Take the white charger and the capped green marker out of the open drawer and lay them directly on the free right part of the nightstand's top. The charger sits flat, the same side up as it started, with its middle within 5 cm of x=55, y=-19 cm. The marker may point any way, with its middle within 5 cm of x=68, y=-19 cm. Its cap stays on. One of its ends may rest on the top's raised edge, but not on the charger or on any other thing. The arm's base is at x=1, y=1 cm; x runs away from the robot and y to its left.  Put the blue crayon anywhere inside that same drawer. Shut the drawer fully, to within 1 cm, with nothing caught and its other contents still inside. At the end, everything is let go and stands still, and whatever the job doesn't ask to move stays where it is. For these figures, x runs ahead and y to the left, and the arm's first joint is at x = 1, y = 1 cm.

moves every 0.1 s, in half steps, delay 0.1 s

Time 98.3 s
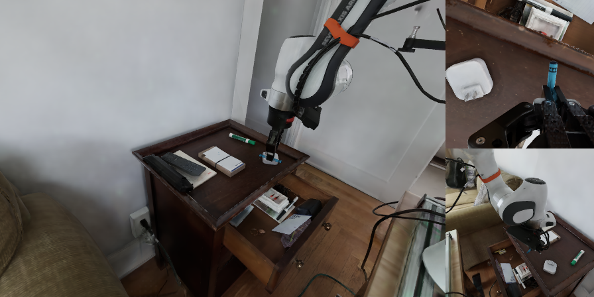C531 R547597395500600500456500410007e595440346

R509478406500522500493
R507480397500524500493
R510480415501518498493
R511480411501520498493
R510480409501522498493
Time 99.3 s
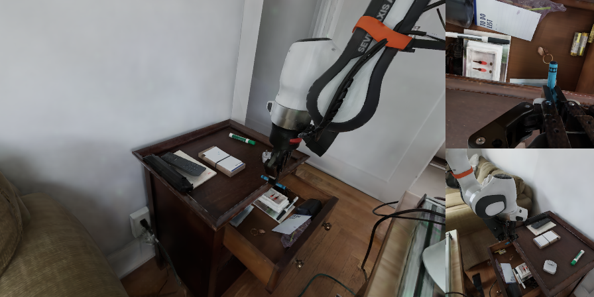C531 R544596365500600499437499423007e590435333

R512492422503520499493
R514514435503514499493
R516538450503510499493
R515562452501510498493
R514586462498508499493
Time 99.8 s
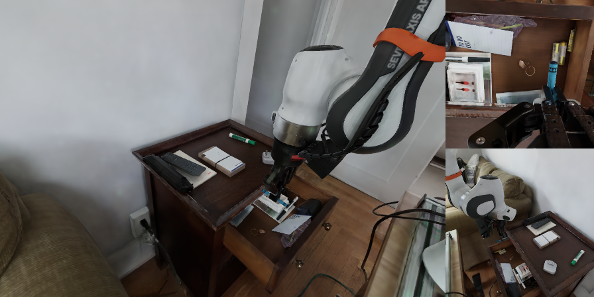C531 R543600353499600501430500429007e583436330

R512600474
R512610489
R510588501
R506590506
R505592506
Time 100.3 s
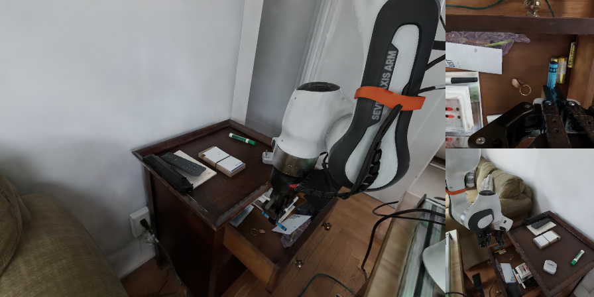C531 R544616349499600499429499430007e569448335

R503596505
R503582503
R503576503
R505568506
R505558506
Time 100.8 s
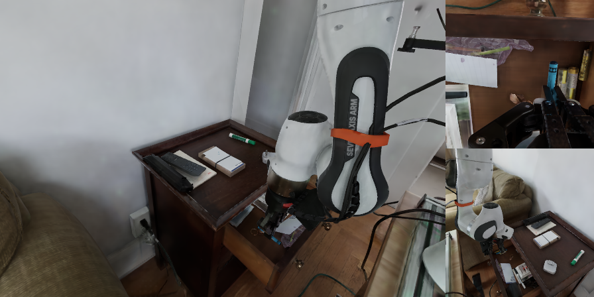C531 R544630349499600499429498429007e559462340

R505550506
R505542506
R505534506
R505524506
R506520506
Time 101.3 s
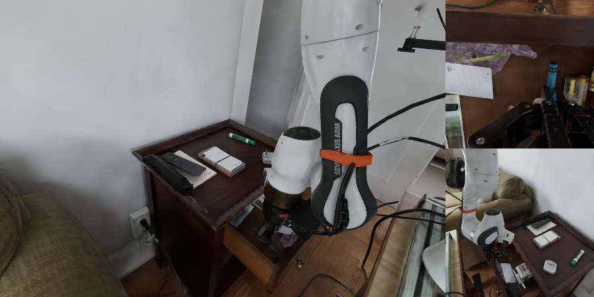C531 R544637349499600498429498429007e554470342

R506518506
R507520504
R507520504
R507516504
R507510504
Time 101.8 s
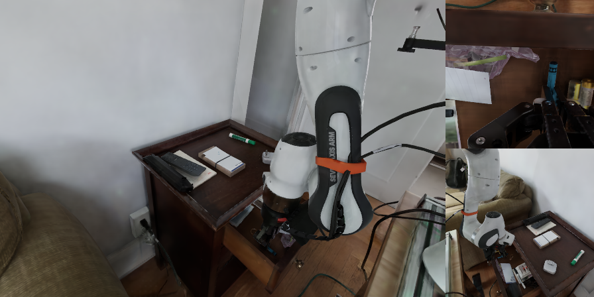C531 R544641349499600498429498429007e553473343

R507506504
R507502504
R507500504
R505498504
R506498502
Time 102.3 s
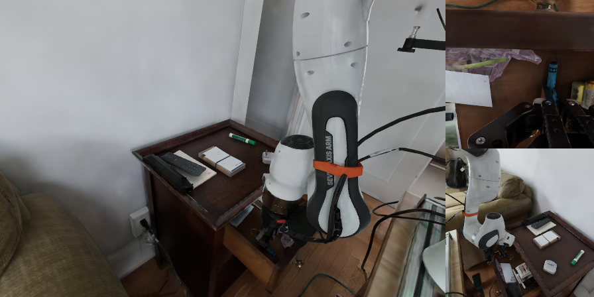C531 R544641350499600499428499431007e552474342

R504498499
R506498500
R504498499
R504498499
R503498499
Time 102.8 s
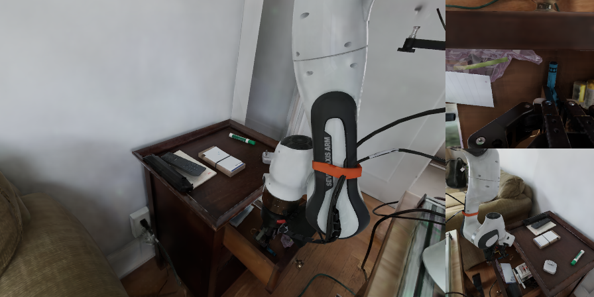C531 R545641350500600500428500431007e552474342

hold
hold
hold
hold
R500496500500500500515
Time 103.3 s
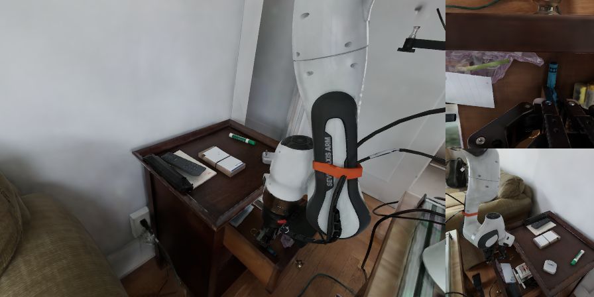C531 R545642350500600500428500430007e552474342

R500496500500500500515
R500464500500500500514
R500432500500500500505
R504388495
R512352489
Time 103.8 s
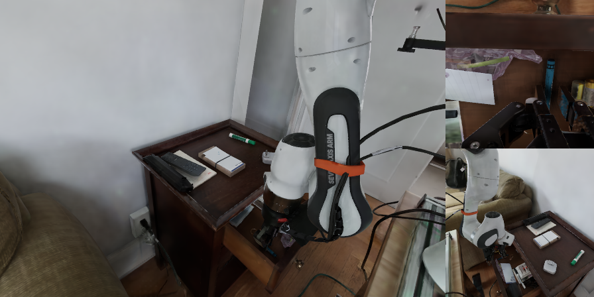C531 R544637350498600500428499430022e555469340

R536362467497500495490
R556382448494500492490
R571408434493500489493
R557440445494498492500
R556464442494498492488
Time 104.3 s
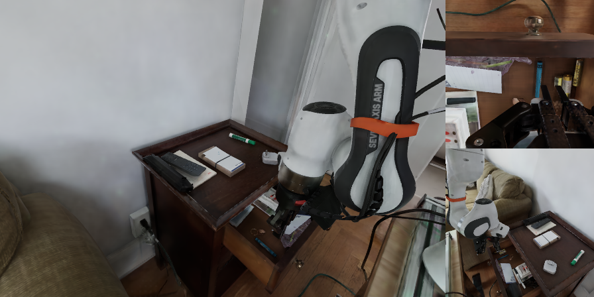C531 R551619343500600499428499431012e563452335

R559480439494498492488
R565490432494498492491
R547492450497500495500
R538516460
R532538466
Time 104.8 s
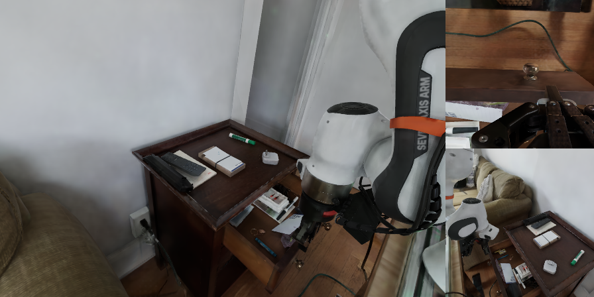C531 R561617333504600495429499430000e564450332

R519562481
R506580494502502501500
R486570517
R469554532504502501500
R452536546507502504500
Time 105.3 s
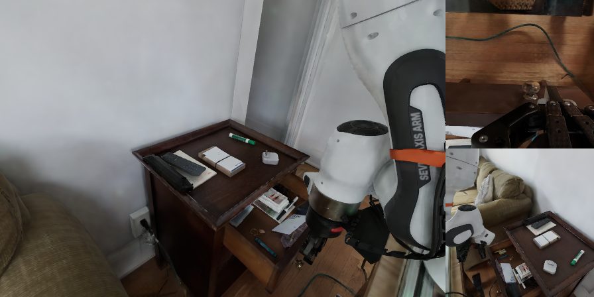C531 R563625330504600496429500429000e556459332

R443520555508502509500
R434512563511502512500
R424510575516502516500
R430508568514500515500
R424508575516500516500
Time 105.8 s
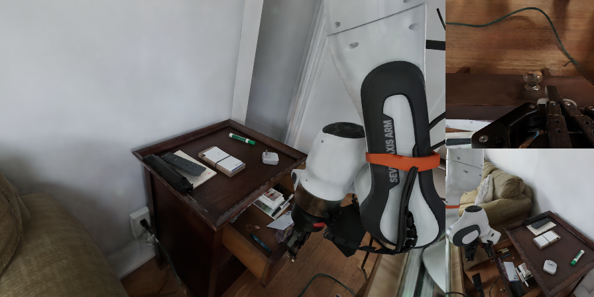C531 R555627339498600502428500430000e554462333

R421508578518500516500
R431508566515500513500
R425508573518500516500
R422508574518500516500
R431508566516500516500
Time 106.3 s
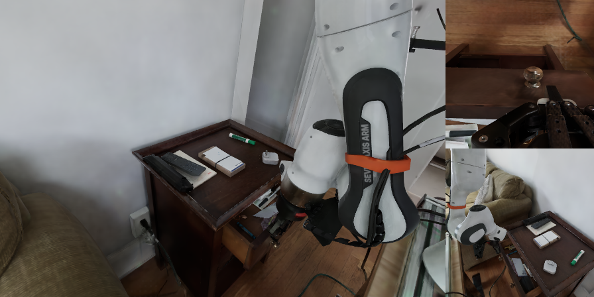C531 R546626348491599510428500430000e553464332

R433508565514500515500
R437506560513498512500
R443506553511498512500
R448506551508500509500
R452506546506500506500
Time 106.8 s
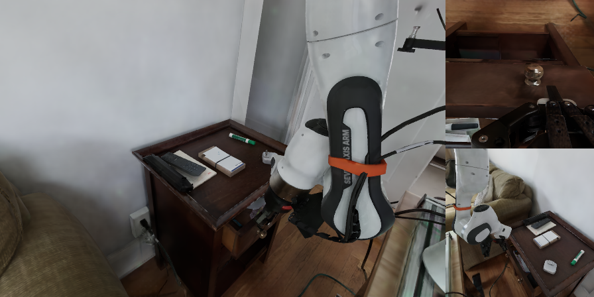C531 R539627355486598515428500430000e551466332

R458506541505500506500
R464506533
R468508530
R468508530
R468508530
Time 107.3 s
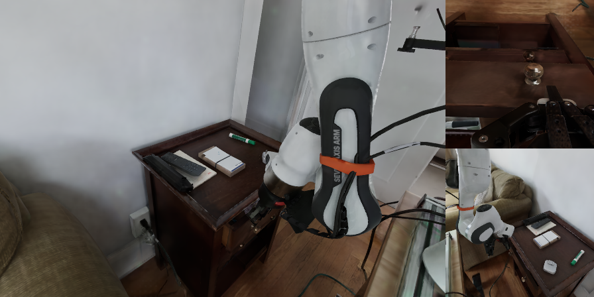C531 R535626359483597517428500430000e551467332

R467508532
R470508528
R474508523
R479508519
R482508517
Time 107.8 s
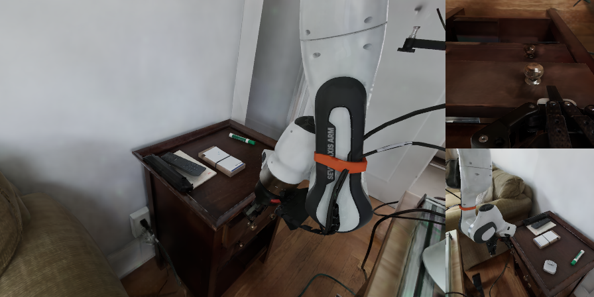C531 R533626361483597518428500431000e551467333

R482508517
R482508517
R480506517
R481504515
R481502515
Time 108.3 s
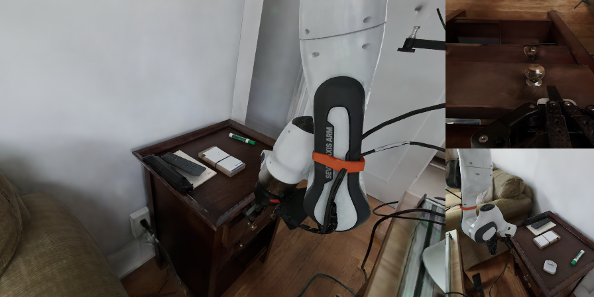C531 R533627361485597517428501431000e551466333

R481502515
R481502515
R500494494496498499500
R521486473492498493500
R527484469490500493500
R545450451483500486526
R560416435478498483526
R558374441475498480540
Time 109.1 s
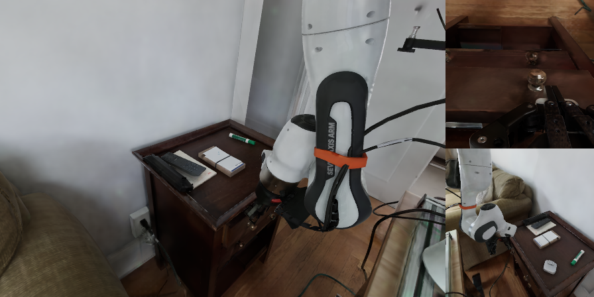C531 R536626360488598514428501431008e554463333

R553342452476500482540
R540366466483500488540
R538372474487500489540
R541388471487498488540
R535422469490498491540
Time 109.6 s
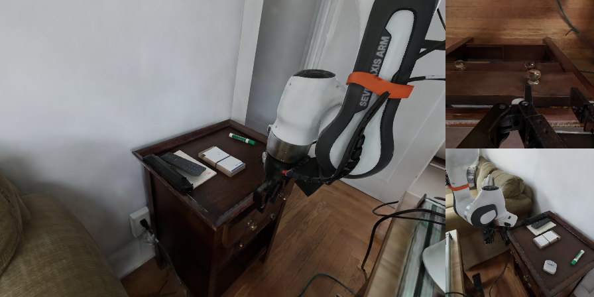C531 R540605356497600502427500431056e576441332

R529448475494496494532
R526474477497498495523
R523490474497498495515
R519498474497498495506
R516498476
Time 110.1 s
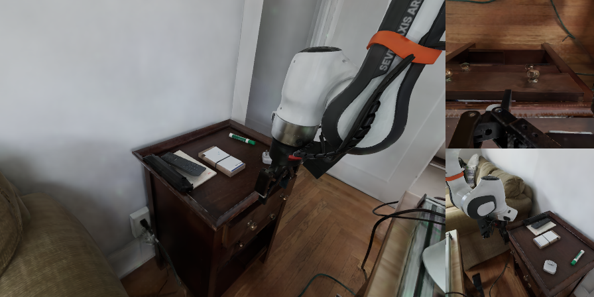C531 R542599355499600500428499431088e586435329

R512496481
R509494490
R506494495
R502494501
hold
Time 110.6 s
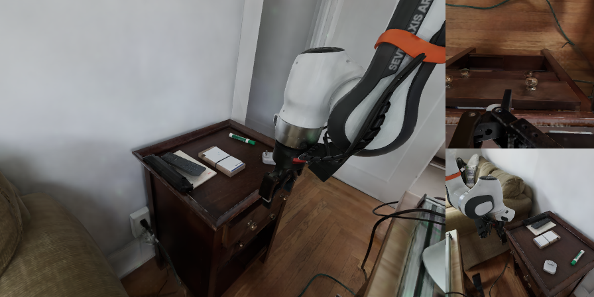C531 R544599353500600500429500430088e586434328

hold
hold
hold
hold
hold
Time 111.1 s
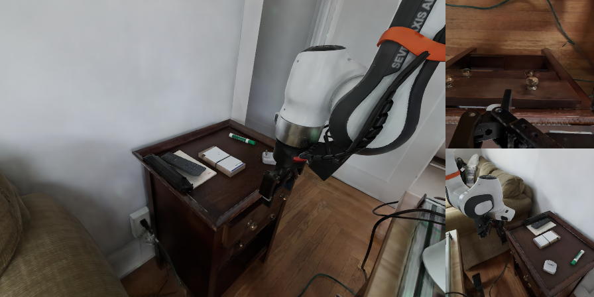C531 R544598353500600500428500430088e587434328

hold
hold
hold
hold
hold
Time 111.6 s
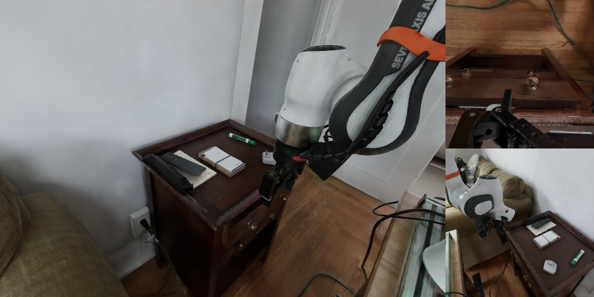C531 R544598353500600500428500430088e587434328

hold
hold
hold
hold
hold
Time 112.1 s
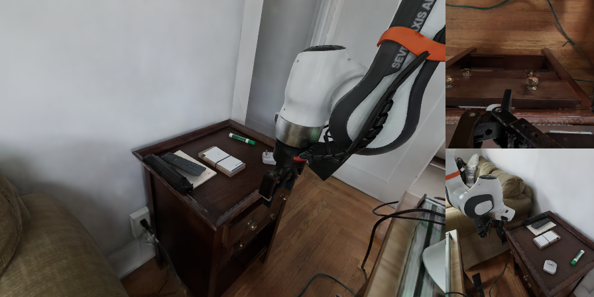C531 R544598353500600500428500430088e587434328

done
